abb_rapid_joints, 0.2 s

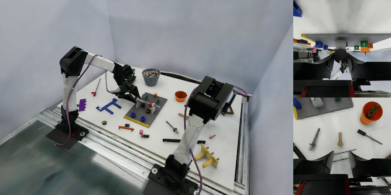R joints -15 112 77 -53 -53 -91, 377 -286 61, 22 77 -60, 97 -25 2, 53. L joints -19 110 73 -44 29 -110, 334 75 67, -1 -51 -86, 100 -1 -1, 46. Camera -290 -340 692, 68 37 -63, 47 -88 -1
T_ROB_R: MoveAbsJ [-15.2,112.5,76.9,-53.3,-53.2,-90.5], vmax, fine, tool0;
T_ROB_R: g_MoveTo 52.9;
T_ROB_L: MoveAbsJ [-18.7,109.6,73.4,-44.0,29.2,-110.3], vmax, fine, tool0;
T_ROB_L: g_MoveTo 45.9;

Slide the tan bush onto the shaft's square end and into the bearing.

T_ROB_R: MoveAbsJ [-14.9,113.4,77.4,-54.8,-54.4,-90.9], vmax, fine, tool0;
T_ROB_R: g_MoveTo 53.5;
T_ROB_L: MoveAbsJ [-19.0,109.3,72.9,-43.4,29.3,-110.2], vmax, fine, tool0;
T_ROB_L: g_MoveTo 0.9;
